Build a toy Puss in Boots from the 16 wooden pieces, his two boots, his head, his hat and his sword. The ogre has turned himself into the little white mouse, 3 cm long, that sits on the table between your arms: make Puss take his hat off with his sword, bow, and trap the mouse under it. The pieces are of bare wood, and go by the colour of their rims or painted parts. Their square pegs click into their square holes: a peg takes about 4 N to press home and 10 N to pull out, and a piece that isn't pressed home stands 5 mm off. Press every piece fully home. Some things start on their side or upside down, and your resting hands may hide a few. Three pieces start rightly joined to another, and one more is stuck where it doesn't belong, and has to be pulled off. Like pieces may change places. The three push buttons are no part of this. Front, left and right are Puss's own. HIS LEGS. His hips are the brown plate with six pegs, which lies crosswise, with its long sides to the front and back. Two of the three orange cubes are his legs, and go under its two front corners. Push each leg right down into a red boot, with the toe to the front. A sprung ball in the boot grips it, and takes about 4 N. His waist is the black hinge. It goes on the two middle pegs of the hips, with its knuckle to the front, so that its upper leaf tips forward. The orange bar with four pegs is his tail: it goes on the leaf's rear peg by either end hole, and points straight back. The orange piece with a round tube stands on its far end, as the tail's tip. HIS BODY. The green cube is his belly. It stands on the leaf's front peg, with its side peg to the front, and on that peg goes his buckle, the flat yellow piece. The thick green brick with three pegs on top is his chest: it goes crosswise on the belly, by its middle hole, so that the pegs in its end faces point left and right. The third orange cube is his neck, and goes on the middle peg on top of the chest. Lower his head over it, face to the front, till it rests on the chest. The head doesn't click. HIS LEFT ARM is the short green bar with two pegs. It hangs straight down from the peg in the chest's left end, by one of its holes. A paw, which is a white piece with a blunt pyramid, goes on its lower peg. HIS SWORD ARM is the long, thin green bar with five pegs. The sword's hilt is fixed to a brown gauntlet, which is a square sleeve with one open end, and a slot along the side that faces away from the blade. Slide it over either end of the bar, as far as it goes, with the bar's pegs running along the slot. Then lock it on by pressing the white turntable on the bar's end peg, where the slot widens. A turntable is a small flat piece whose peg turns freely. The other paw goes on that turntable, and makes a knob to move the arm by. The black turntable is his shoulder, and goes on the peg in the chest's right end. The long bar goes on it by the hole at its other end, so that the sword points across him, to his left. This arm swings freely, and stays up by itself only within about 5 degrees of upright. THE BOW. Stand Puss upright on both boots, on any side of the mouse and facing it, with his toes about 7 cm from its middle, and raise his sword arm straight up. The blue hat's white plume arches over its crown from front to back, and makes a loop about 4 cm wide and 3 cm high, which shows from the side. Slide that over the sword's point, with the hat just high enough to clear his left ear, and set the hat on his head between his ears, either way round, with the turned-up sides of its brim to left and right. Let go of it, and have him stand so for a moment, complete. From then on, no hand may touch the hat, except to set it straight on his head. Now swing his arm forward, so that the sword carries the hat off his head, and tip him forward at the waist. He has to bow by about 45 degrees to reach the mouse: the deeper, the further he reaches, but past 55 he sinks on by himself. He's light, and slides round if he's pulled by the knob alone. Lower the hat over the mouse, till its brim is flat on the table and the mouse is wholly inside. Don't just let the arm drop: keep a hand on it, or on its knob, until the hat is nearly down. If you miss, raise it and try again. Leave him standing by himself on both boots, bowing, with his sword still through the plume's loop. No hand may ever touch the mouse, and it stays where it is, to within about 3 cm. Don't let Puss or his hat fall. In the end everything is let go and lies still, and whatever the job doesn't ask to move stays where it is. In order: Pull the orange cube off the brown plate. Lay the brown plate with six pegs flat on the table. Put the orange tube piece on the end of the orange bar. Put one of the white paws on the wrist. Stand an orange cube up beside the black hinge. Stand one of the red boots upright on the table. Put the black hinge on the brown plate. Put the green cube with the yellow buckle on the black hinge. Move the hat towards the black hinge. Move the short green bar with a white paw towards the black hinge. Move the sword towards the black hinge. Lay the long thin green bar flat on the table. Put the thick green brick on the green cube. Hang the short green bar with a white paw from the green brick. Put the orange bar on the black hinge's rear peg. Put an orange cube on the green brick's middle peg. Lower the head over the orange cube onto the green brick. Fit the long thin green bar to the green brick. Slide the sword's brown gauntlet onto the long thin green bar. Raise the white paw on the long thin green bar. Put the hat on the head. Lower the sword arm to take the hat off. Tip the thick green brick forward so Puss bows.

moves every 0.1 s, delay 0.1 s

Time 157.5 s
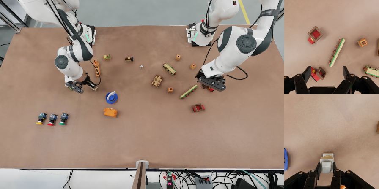C571 R403724344505600504414502552031e375572417 L590685330500600500412500548078e617565434

R499507503496499503490
R498505503498500503490
R497503500
R496502499
